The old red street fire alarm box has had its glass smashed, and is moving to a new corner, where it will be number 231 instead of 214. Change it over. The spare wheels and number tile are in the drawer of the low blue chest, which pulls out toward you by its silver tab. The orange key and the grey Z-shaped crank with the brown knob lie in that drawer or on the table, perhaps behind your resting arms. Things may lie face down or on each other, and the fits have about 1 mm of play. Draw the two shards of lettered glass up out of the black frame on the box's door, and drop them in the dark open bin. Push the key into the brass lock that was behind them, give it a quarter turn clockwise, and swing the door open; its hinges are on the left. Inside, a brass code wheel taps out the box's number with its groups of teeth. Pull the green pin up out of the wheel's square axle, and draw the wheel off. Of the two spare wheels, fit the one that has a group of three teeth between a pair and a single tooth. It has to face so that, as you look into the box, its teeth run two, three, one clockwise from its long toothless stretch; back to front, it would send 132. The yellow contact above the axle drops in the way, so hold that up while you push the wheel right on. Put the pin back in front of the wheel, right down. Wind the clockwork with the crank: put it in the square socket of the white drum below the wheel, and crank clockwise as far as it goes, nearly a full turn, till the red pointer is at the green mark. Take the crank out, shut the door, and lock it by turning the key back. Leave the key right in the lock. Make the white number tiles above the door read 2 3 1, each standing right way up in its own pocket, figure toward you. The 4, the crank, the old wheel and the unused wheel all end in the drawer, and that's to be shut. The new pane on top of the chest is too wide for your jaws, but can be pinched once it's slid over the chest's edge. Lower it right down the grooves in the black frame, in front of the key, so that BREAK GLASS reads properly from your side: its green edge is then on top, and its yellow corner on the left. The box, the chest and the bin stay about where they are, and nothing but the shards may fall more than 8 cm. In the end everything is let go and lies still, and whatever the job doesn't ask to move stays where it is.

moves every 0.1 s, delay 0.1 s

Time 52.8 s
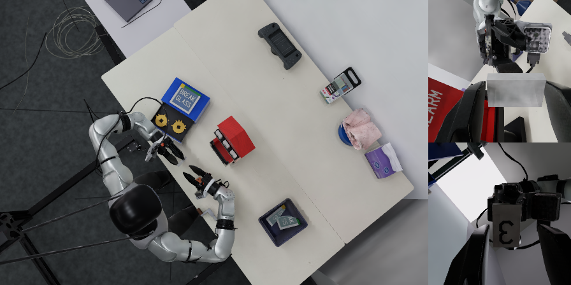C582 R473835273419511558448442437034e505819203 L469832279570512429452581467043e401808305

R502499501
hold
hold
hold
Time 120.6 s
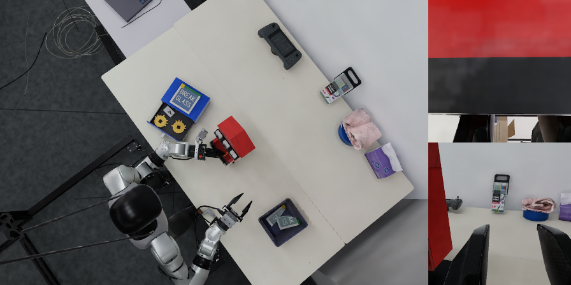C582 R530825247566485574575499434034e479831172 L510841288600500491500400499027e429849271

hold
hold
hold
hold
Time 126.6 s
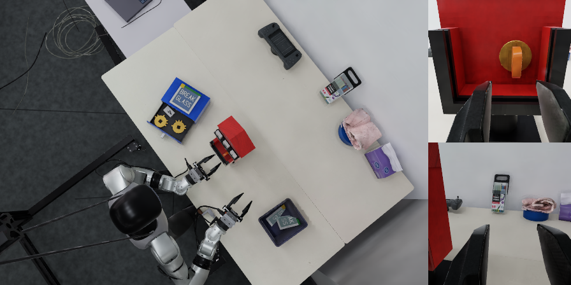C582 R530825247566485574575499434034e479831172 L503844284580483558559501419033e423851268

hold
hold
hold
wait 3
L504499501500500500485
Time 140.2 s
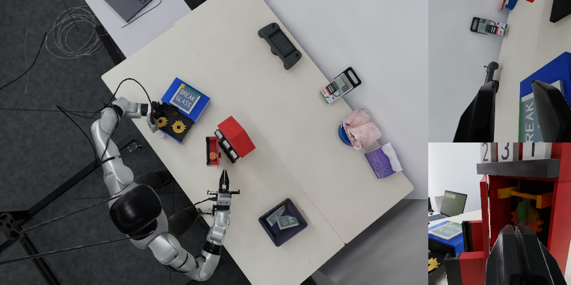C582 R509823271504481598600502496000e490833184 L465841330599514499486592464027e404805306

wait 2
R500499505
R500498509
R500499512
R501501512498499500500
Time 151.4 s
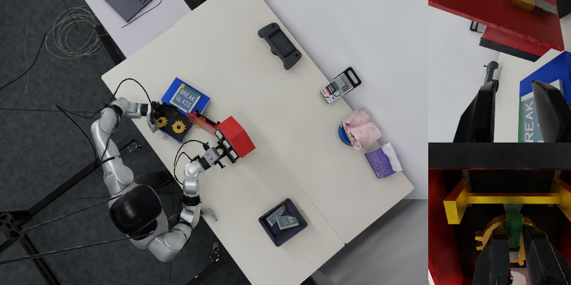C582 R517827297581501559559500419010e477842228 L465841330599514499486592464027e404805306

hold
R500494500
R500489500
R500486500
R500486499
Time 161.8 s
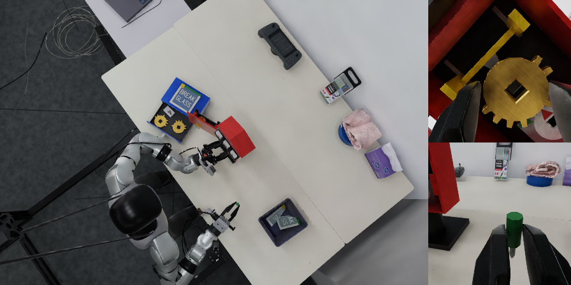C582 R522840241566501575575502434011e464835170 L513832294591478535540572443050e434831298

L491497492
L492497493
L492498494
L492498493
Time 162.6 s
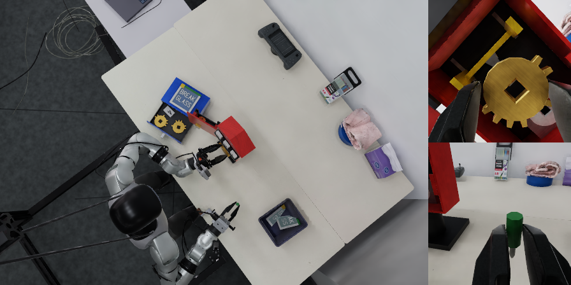C582 R522840241566501575575502434011e464835170 L509832291591478535540572443050e432832298

L498498498
L498498498
L498498498
L499499498
hold
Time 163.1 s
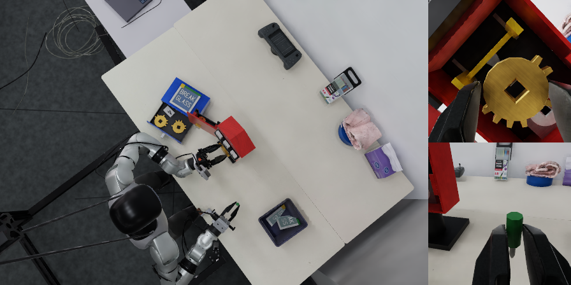C582 R522840241566501575575502434011e464835170 L509832291591477535540572443050e432832298

hold
hold
hold
L493503501500507505490
L485507503500513510490
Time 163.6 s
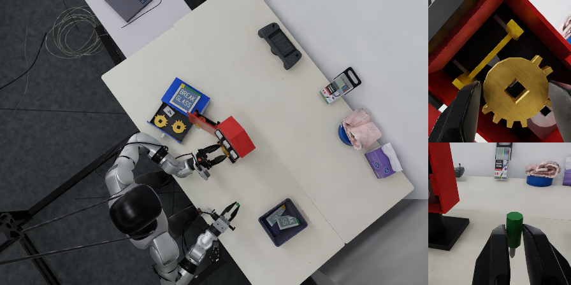C582 R522840241566501575575502434011e464835170 L508832291592477533539572443050e429830299

L480509502499517514490
L481511497498519515490
L481511498498519515490
L480513500498519515490
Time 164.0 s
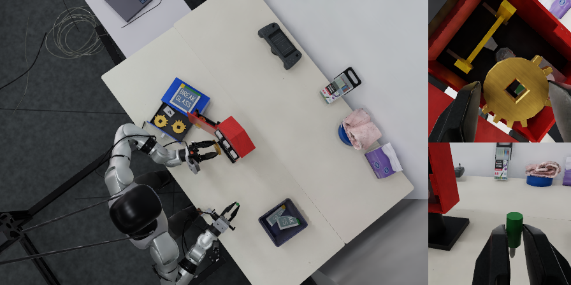C582 R522840241566501575575502434011e464835170 L501835294599494514513578439050e419821305

L479513502499519515490
L479513504499518515490
L478514507500517516490
L478514510501516517490
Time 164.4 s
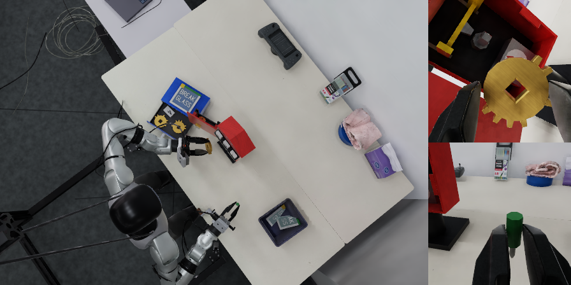C582 R522840241566501575575502434011e464835170 L492840295599514492484578440050e410812307

L477514512501515517490
L477514514501514517490
L476513517501513517490
L476511519502512518490
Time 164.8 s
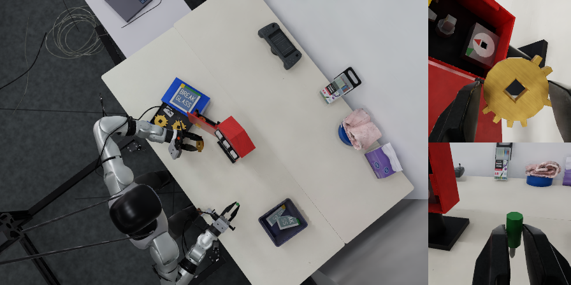C582 R522840241566501575575502434011e464835170 L484846299590535473456573448050e405805307

L475510521502510518490
L475509522502509518490
L475508524502509519490
L475506525502508519490
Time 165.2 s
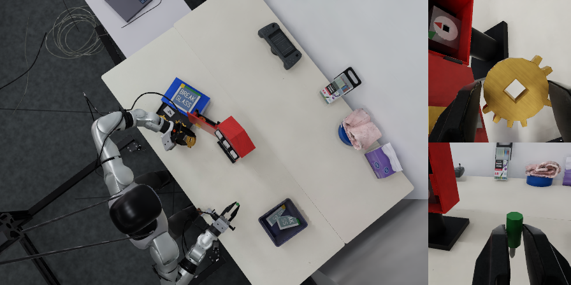C582 R522840241566501575575502434011e464835170 L476850303576553463435563458050e405803307

L474504526502506519490
L474504525502506520490
L473504525503504520490
L473504525504503520490
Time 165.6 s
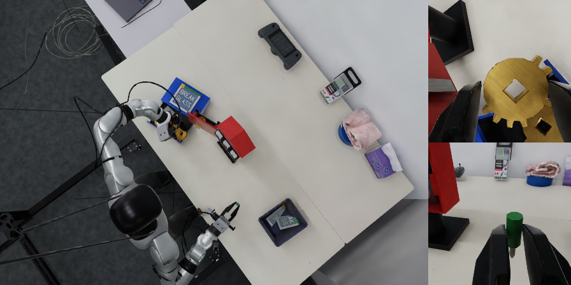C582 R522840241566501575575502434011e464835170 L465853311552574457414543471050e408803308

L471505526505502520490
L471506526505501520490
L471507524505500519490
L474507522504499516490
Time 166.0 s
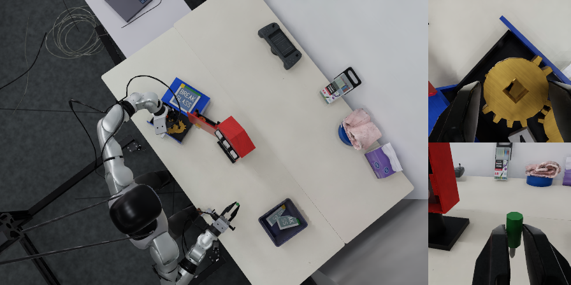C582 R522840241566501575575502434011e464835170 L455856318529587460405522479050e410803308

L478506518504498513490
L485503514503497508490
L488502511502497507490
L490502511502497506490
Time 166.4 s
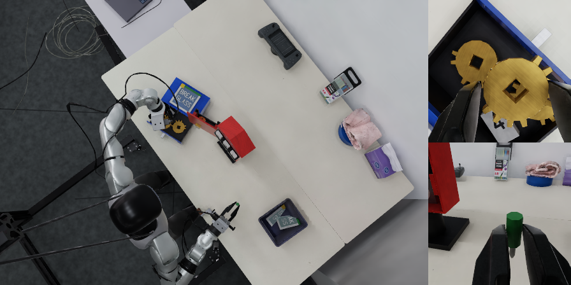C582 R522840241566501575575502434011e464835170 L449858322516591463402510480050e412804309

L490502510502498506490
L491501509502497505490
L492501508501497504490
L492501508501497504490
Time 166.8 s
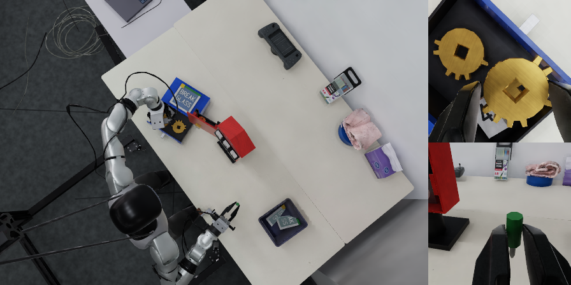C582 R522840241566501575575502434011e464835170 L446860324510593464402503481050e414805309

L491501509501497504490
L492500508501497504490
L495499506501497502490
L497498504
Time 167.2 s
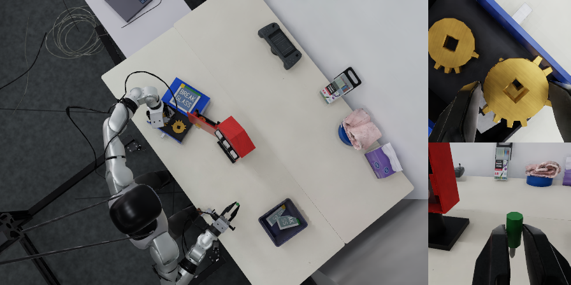C582 R522840241566501575575502434011e464835170 L445861325506594465402499481050e414805309

L498498504
L498497504500497500490
L498497504500497500490
L500498502
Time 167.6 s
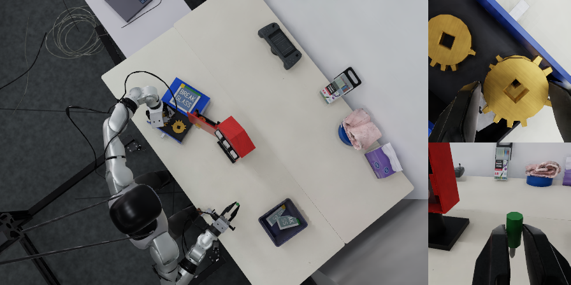C582 R522840241566501575575502434011e464835170 L444860326506594466402499480050e414805309

L500499502
hold
hold
hold
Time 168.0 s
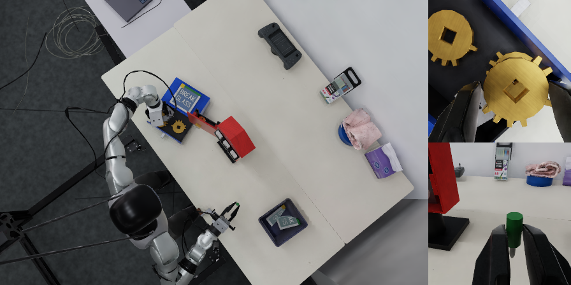C582 R522840241566501575575502434011e464835170 L444860326507594466402499479050e415805309

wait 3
L500503500
L500506499
L499506500
L498508500
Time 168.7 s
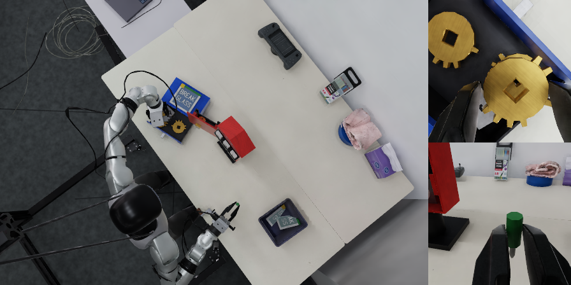C582 R522840241566501575575502434011e464835170 L444861326507594465402500479050e415806309

L498509500
L497508500
L497508500
L497509501
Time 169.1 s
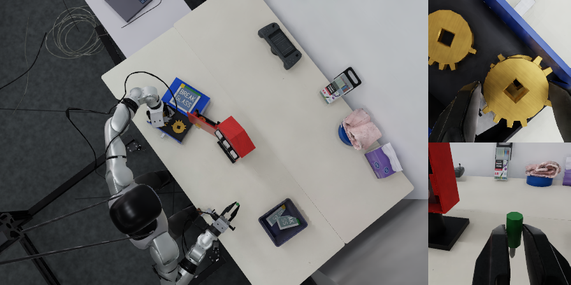C582 R522840241566501575575502434011e464835170 L445863326507594465402500479050e416807309

L497509500
L497508501
L497509501
L497508501
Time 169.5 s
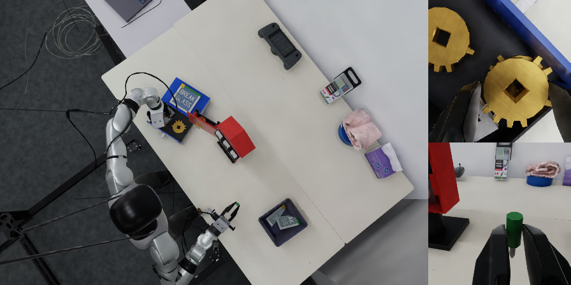C582 R522840241566501575575502434011e464835170 L445866326507594465402500479050e417809309

L497506501
L497505500
L497505500
L497505500
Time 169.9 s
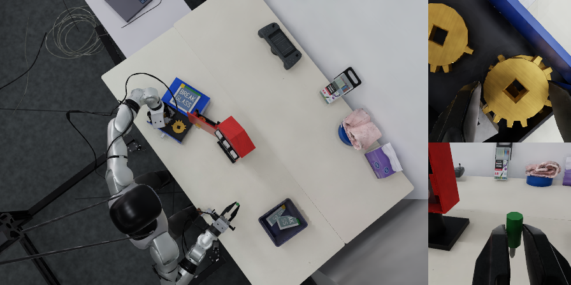C582 R522840241566501575575502434011e464835170 L445867326507594466402500479050e417810309

L497504500
L497503500
L497502500
L497502500
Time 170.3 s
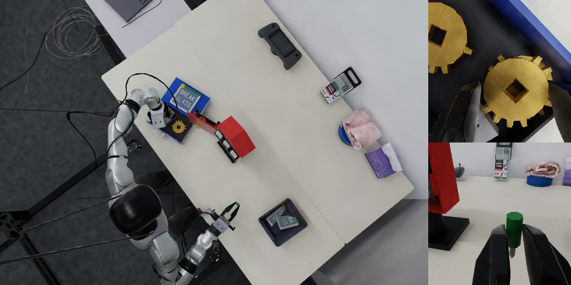C582 R522840241566501575575502434011e464835170 L445868326507594466402500479050e418810309

L497502500
L497502500
L500500500500500500490
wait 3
L500500500500500500514
L500500500500500500510
L500500500500500500506
hold
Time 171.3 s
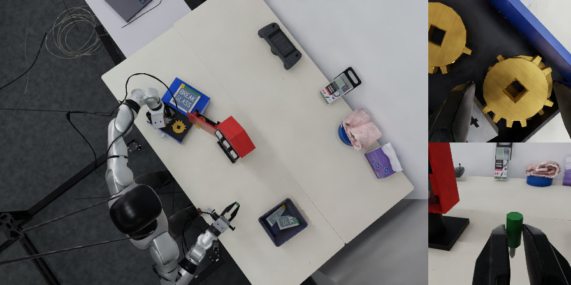C582 R522840241566501575575502434011e464835170 L445868326507594466402500479059e418810309

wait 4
L499495502
L499491503
L500486505
L502484506
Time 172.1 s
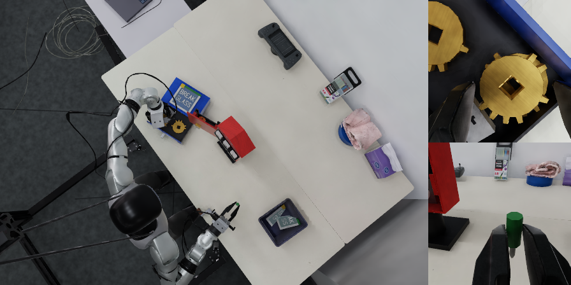C582 R522840241566501575575502434011e464835170 L444866327506594465402499480059e418810309

L501484506
L501485505
L508489500505506497500
L515493495509511496500
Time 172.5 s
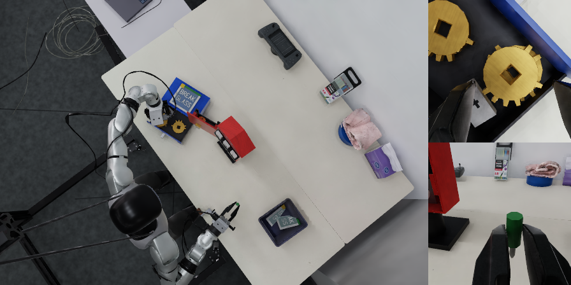C582 R522840241566501575575502434011e464835170 L445861328508594467402501480059e418808309

L517500490511517499500
L517504489510519500500
L516503492509519500500
L514502495508519499500
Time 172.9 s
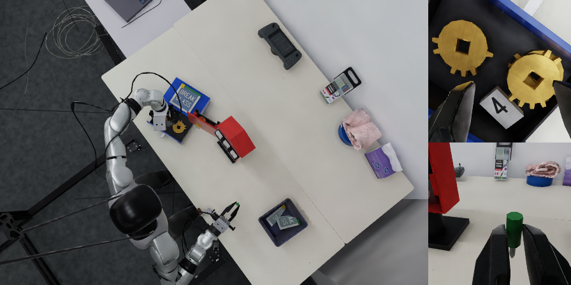C582 R522840241566501575575502434011e464835170 L450861325503597478400504502059e417804309

L513501495507520498500
L511499496507521497500
L512497495507521496500
L512496494508521496500
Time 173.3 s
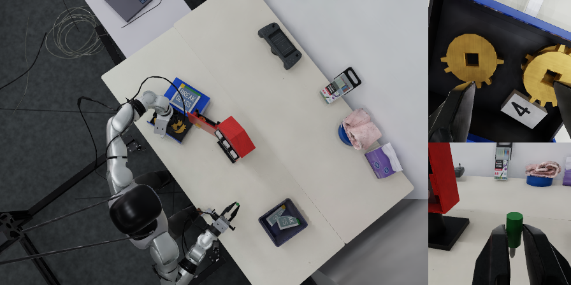C582 R522840241566501575575502434011e464835170 L453862324501599486403504525059e419803309

L515497492508521497500
L516497492507519498500
L513497495506514499500
L512497496504510499500
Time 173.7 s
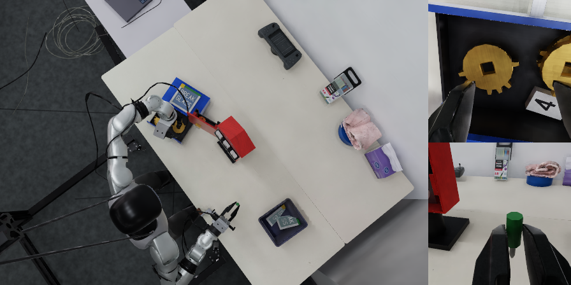C582 R522840241566501575575502434011e464835170 L457862322500600494411503546059e420803309

L512498496503508499500
L512498496503508500500
L512497496503508500500
L512497496504508500500
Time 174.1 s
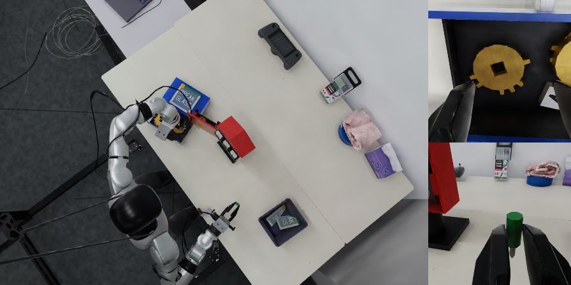C582 R522840241566501575575502434011e464835170 L460862321498600497415500553059e422803309

L510498497503507500500
L507498498502504499500
L505497499
L504497500
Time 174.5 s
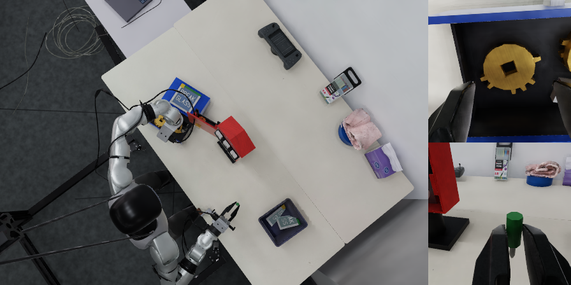C582 R522840241566501575575502434011e464835170 L461862320497600499418498557059e424803309

L504497500
L504497500
L504497499
L503498499
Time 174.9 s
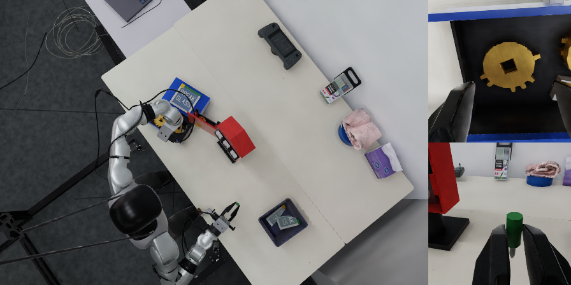C582 R522840241566501575575502434011e464835170 L462862320498600500418499558059e424803309

hold
hold
hold
L500506499
L500511499
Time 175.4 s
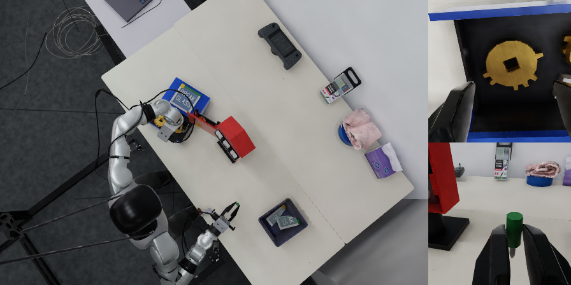C582 R522840241566501575575502434011e464835170 L462862320499600500419499558059e424803309

L499510499
L499510500
L499510500
L499511500
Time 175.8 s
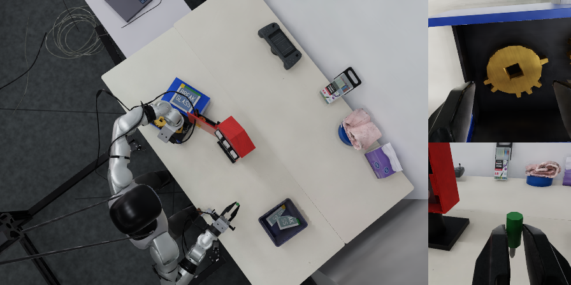C582 R522840241566501575575502434011e464835170 L462865319499600499419499559059e425805309

L499507501
L499507501
L498508501
L498510500
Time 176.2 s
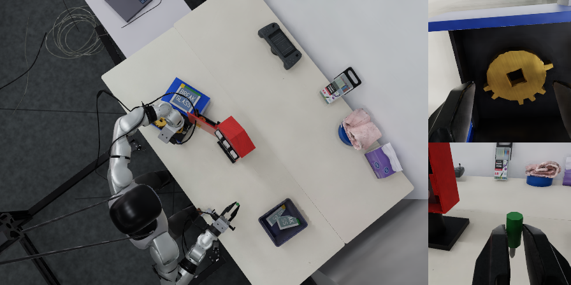C582 R522840241566501575575502434011e464835170 L462868319499600499419499559059e425806309

L498509501
L499506501
L499503501
L498502500
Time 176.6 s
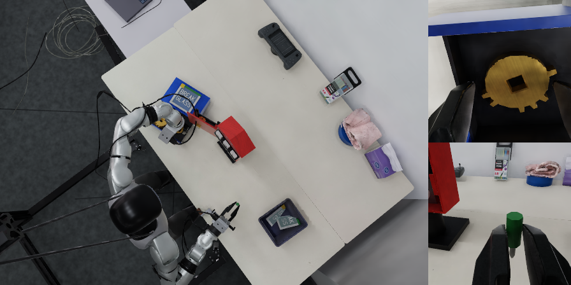C582 R522840241566501575575502434011e464835170 L463869320499600500419499559059e425807309

L498502500
L498502500
L498502500
L499501500
hold
